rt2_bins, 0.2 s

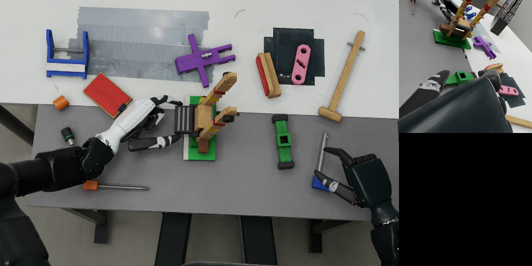R 356 -223 125, 48 80 -35, 83 -30 47, 42, tips -10 63 197, -4 121 196, -15 81 136, -37 91 130, -58 103 126. L 455 81 66, 1 -100 -4, 100 1 0, 66, tips 13 38 181, 25 153 188, 33 95 136, 54 101 128, 77 112 122. Camera 129 26 1140, 26 1 -96, 3 -100 0

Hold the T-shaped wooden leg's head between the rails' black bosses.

0 131 125 127 114 127 136 162 128 128 128 128 128 128 128 128 128 128 128 128 128 128 128 128 138 133 127 128 127 61 128 128 128 128 128 128 128 128 128 128 128 128 128 128 128
